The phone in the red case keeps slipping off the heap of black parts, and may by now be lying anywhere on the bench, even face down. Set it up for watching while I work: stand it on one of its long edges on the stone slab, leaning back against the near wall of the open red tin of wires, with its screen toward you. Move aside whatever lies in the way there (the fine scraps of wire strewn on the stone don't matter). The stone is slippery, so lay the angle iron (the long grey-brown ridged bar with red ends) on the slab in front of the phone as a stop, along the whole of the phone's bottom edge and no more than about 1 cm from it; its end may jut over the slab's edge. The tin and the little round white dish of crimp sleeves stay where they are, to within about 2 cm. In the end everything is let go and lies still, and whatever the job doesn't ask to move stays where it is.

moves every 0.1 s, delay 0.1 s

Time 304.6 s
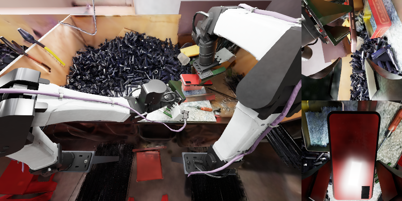C558 R562594340537593502515496401079 L533587323584524549476597493042

R500478491504500500490 L509488501504500495500
R500484494503500500490 L509488500504500496500
R500494496 L509488500504500496500
L507489500504500496500
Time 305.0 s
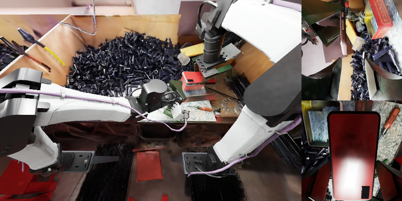C558 R562587338537593505515500401079 L535586323584522549478597495042

R500503503 L503493500503500497500
R500503503 L501496501
R500503503 L499498502
R500503503 L499500501
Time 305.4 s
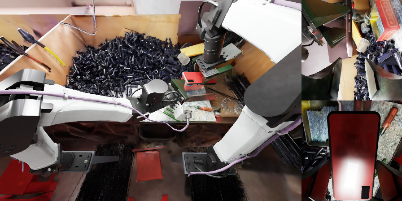C558 R562587338537593505515500401079 L536584323585518549481598498042

R500503503
R500503503
R500502503
R500502503
R501502503
R501502503
R500502503
R501501503
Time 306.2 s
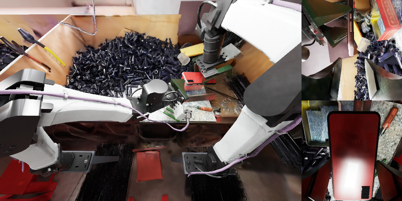C558 R561588338537593505515499401079 L536584323585518550481598498042

R501500502
R500499502
R500498502
R500498502
R501498502
R500498502
R500498502
R501499502 L502501501
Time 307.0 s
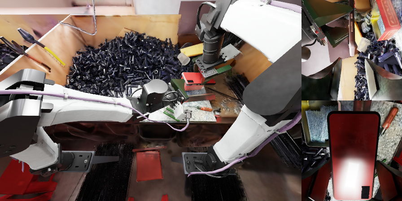C558 R561588338537593505515499401079 L536584323585518550481598498042

L505501502
L510500504500500499500
L514500506
L517501507500500499500
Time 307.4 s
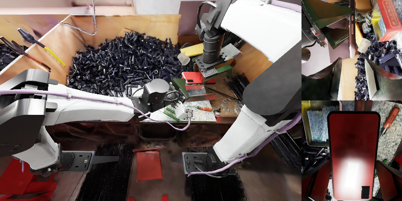C558 R561588338537593505515500401079 L538583324585517550482598498042

L518502508
L518504508
L516506508
L514508507
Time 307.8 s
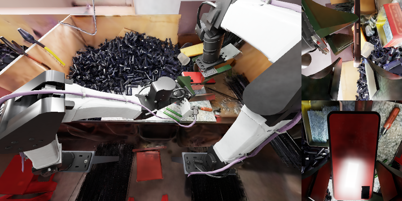C558 R561588338537593505515500401079 L544583327586514550484599499042

L512509506
L508509504
L505508503
L502507501
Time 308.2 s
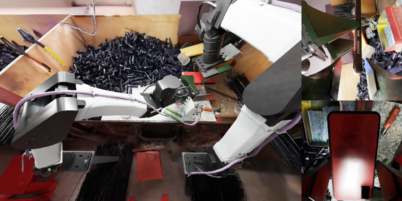C558 R561588338537593505515500401079 L547583329586514550484599499042

L501506501
L501506501498500501460
L501506501498500501460
L501505501499500501477
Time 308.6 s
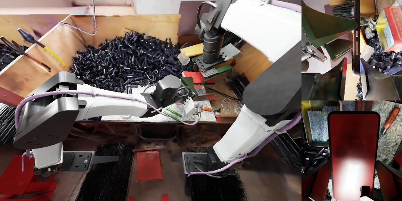C558 R562588338537593505515500401079 L547585329585516550482598498011

L501498500499500499490
L501498500499500499490
L501498500499500499490
hold
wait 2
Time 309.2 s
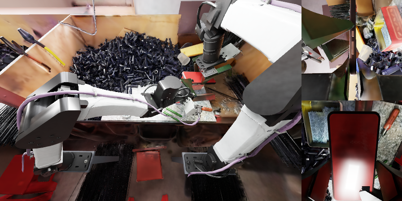C558 R562588339538592506515500401079 L547585329585517550482598498011

R498500499
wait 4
R499500499500500501514
R499500499500500501509
R499500499500500501508
L500494500
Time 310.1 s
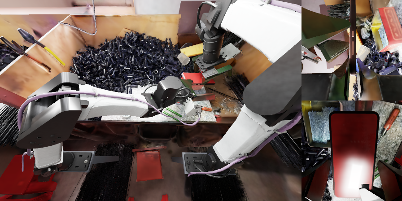C558 R562588339537593506515500401086 L547587329585519550481598495011

L500487500505501498490
L500484500505501497490
R501495500501500500500 L500485500505500497490
R502490500503501500500 L500485500505500497490
R508471498508498501500 L500486500504500498490
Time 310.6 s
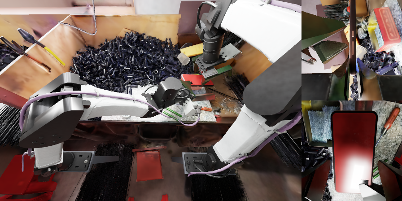C558 R561588338537593505515500401086 L547588329585520550481598494011

R514451496514494502500 L500488500504500498490
R519442489513483502500 L500490500
R522442484510472501500 L500492500
R519453482505463499500 L499494500
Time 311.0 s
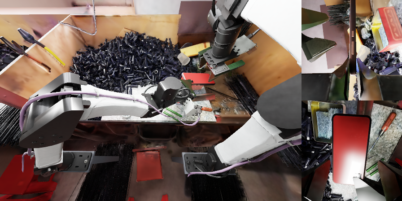C558 R566574334533592519525510404086 L548587329585517550482598497011

R516464483501457498500 L499496499
R515470483500454497500 L500496500496501498490
R514470483502452496500 L501497501491501497490
R514469482504452495500 L502497503482503495490
